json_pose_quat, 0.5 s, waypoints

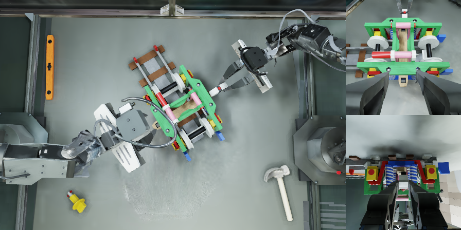R 176 -149 90, -46 73 -51, -85 -52 2, 15. L 54 56 190, 37 -60 -71, -85 -52 0, 33. Camera -4 0 845, 13 -1 -99, 1 -100 1
{"right": {"position": [0.176, -0.149, 0.090], "rotation": [0.236, -0.754, 0.429, 0.437], "gripper": 0.015}, "left": {"position": [0.054, 0.056, 0.190], "rotation": [0.186, 0.806, -0.451, 0.335], "gripper": 0.033}}

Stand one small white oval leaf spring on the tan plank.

{"right": {"position": [0.177, -0.144, 0.093], "rotation": [0.241, -0.755, 0.428, 0.436], "gripper": 0.000}, "left": {"rotation": [0.187, 0.807, -0.449, 0.333]}}
